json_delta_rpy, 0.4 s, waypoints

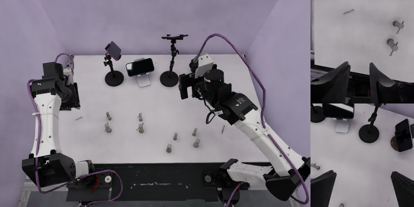R 304 -131 320, 86 32 -39, 35 -94 2, 86. L 254 356 225, 43 10 -90, 21 -98 -1, 30. Camera -183 13 960, 52 0 -85, 0 -100 0

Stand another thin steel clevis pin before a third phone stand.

{"right": {"position": {"x": -9.2, "y": 24.2, "z": -44.3}, "rotation": {"roll": -8.0, "pitch": 9.6, "yaw": 6.0}}, "left": {"position": {"x": 11.8, "y": 16.2, "z": -3.3}, "rotation": {"roll": 0.4, "pitch": -3.6, "yaw": 0.0}}}
